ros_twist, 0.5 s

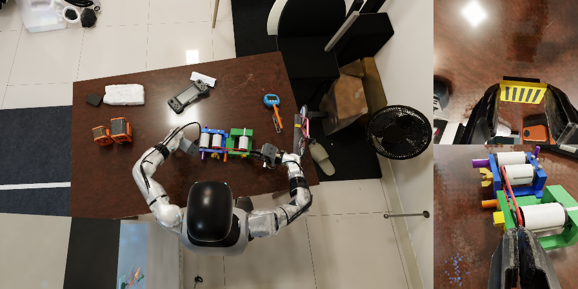R 289 -151 82, 30 89 -35, 95 -32 0, 0. L 346 204 52, 17 27 -95, -85 53 0, 47. Camera 1 -12 1078, 31 2 -95, 1 -100 -1

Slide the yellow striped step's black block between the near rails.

right_twist: {linear: {x: -0.004, y: 0.004, z: -0.013}, angular: {x: 0.00, y: 0.00, z: 0.00}}
right_gripper: {position: 0.000}
left_twist: {linear: {x: -0.026, y: -0.091, z: 0.058}, angular: {x: 0.02, y: -0.01, z: -0.43}}
left_gripper: {position: 0.002}
